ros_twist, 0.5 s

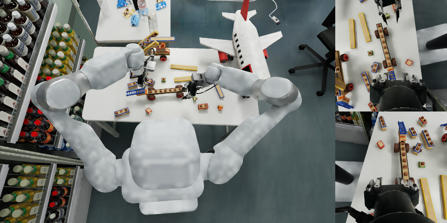R 444 -135 120, -1 51 -86, 100 3 1, 47. L 476 78 235, 3 -4 -100, -98 22 -4, 41. Camera -27 -25 1216, 32 -1 -95, -6 -100 -1

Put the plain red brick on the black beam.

right_twist: {linear: {x: -0.040, y: -0.139, z: -0.005}, angular: {x: -0.21, y: 0.00, z: 0.01}}
right_gripper: {position: 0.047}
left_twist: {linear: {x: 0.000, y: 0.000, z: 0.000}, angular: {x: 0.00, y: 0.00, z: 0.00}}
left_gripper: {position: 0.041}
